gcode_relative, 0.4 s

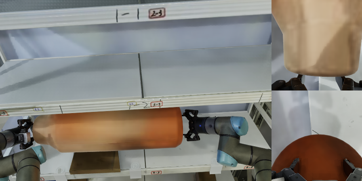R 509 -178 211, 57 62 -54, -70 2 -72, 88. L 518 551 223, 78 -24 -58, -60 -2 -80, 63. Camera -250 29 1032, 79 0 -61, -3 -100 -5

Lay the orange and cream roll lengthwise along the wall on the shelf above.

T1 G91 G1 X-70.9 Y7.7 Z19.0 A0.2 B7.9 C0.6 S87.6
T2 G91 G1 X-78.3 Y8.3 Z18.6 A-0.2 B7.8 C1.0 S63.5
